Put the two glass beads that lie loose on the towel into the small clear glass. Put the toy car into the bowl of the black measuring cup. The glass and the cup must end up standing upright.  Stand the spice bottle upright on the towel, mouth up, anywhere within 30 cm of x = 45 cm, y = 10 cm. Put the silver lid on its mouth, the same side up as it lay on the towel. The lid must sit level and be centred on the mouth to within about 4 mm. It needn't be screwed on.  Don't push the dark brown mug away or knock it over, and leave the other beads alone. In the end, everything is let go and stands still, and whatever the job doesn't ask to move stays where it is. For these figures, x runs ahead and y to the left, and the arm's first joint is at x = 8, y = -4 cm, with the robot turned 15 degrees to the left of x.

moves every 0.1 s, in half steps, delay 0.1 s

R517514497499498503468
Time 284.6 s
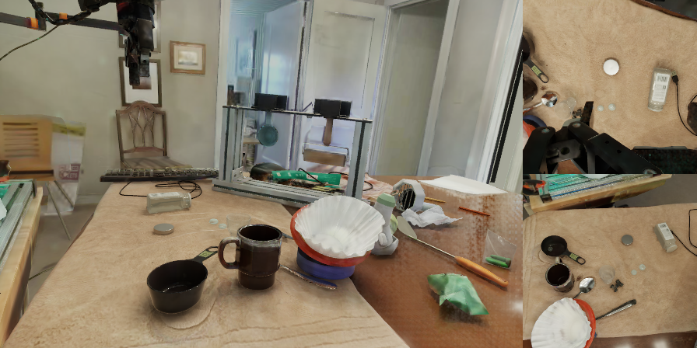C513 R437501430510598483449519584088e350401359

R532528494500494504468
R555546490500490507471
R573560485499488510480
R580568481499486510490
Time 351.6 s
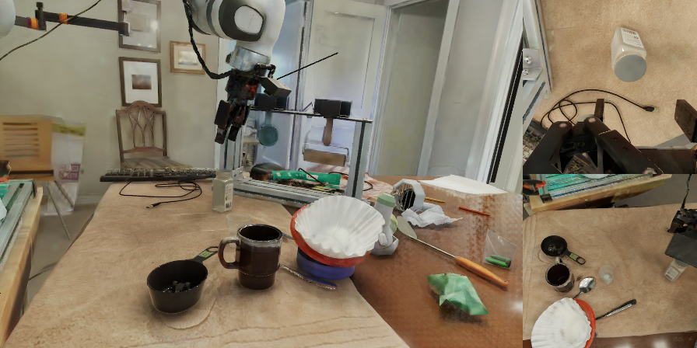C513 R479532458474596509467500406070e426407378

hold
hold
hold
R503500501
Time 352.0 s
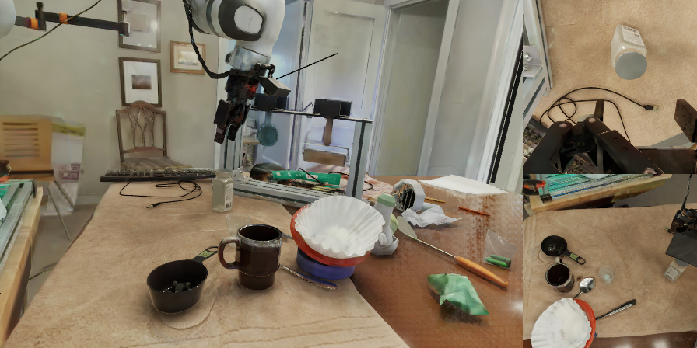C513 R479531458474596509468500405070e425407378

R503500501
hold
hold
hold
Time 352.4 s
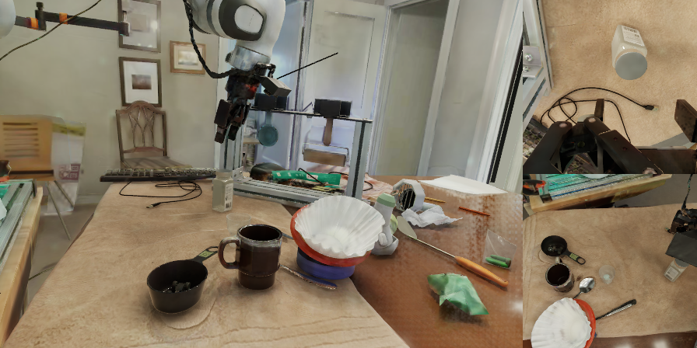C513 R479531459474596509468500405070e425407378

hold
hold
hold
hold
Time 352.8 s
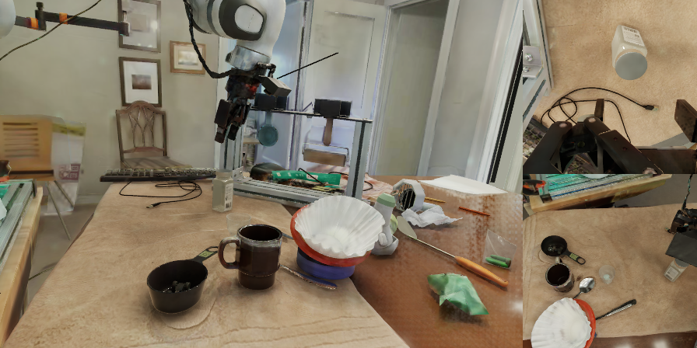C513 R479531459474596509468500405070e425407378

hold
hold
hold
hold
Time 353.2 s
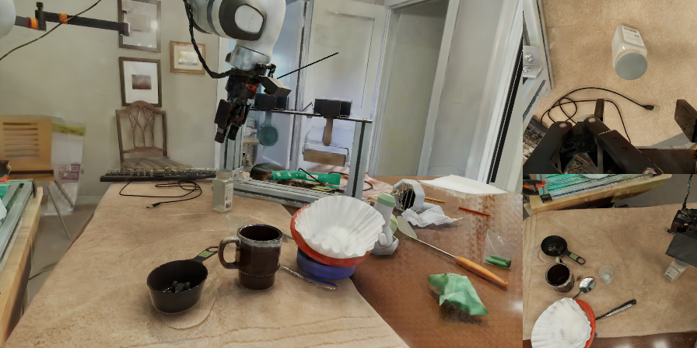C513 R479531459474596509468500405070e425407378

done
